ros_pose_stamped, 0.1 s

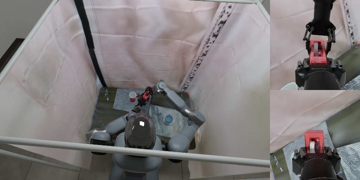R 595 -70 169, 35 28 -89, -40 -81 -42, 64. L 571 -56 162, 90 -40 -16, -43 -84 -34, 62. Camera -187 18 1431, 53 3 -85, 8 -100 2
right_pose: {position: {x: 0.5952, y: -0.0701, z: 0.1687}, orientation: {x: -0.942, y: 0.241, z: -0.138, w: 0.186}}
right_gripper: {position: 0.0643}
left_pose: {position: {x: 0.5706, y: -0.0555, z: 0.1623}, orientation: {x: 0.705, y: -0.283, z: 0.650, w: 0.022}}
left_gripper: {position: 0.0618}

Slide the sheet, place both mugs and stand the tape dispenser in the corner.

right_pose: {position: {x: 0.5954, y: -0.0702, z: 0.1689}, orientation: {x: -0.942, y: 0.241, z: -0.138, w: 0.186}}
right_gripper: {position: 0.0226}
left_pose: {position: {x: 0.5706, y: -0.0566, z: 0.1614}, orientation: {x: 0.705, y: -0.285, z: 0.649, w: 0.025}}
left_gripper: {position: 0.0218}
